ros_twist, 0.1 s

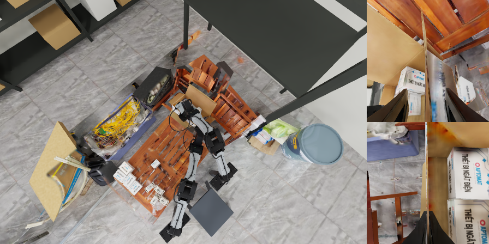R 536 -322 -13, 44 13 -89, 5 -99 -12, 3. L 354 -377 50, 37 -77 -52, -73 10 -67, 42. Camera 252 -73 1255, 18 -17 -97, -68 -73 0

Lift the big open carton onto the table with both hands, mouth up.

right_twist: {linear: {x: 0.000, y: 0.000, z: 0.000}, angular: {x: 0.00, y: 0.00, z: 0.00}}
right_gripper: {position: 0.000}
left_twist: {linear: {x: 0.009, y: -0.023, z: -0.011}, angular: {x: 0.00, y: 0.00, z: 0.00}}
left_gripper: {position: 0.042}
